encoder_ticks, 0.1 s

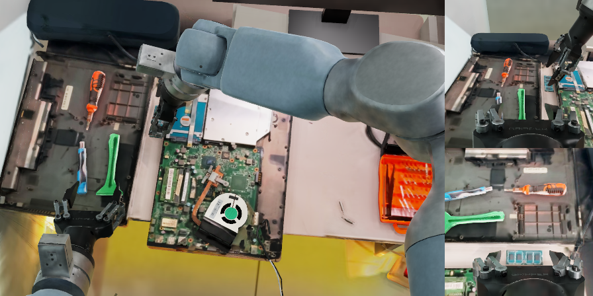R joints 19 85 -91 55 66 -27 -25, 543 104 36, 6 37 -93, 99 -17 0, 81. L joints 91 -63 -16 -121 -26 23 -23, 384 194 109, 81 -7 -58, -8 -100 0, 69. Camera 114 -13 1063, 33 -1 -94, -4 -100 0
2259,3016,1011,2672,2804,1743,1760,81,3080,1326,1869,673,1750,2311,1786,69

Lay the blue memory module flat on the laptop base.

2249,3022,1009,2658,2802,1750,1759,81,3080,1326,1869,673,1750,2311,1786,70
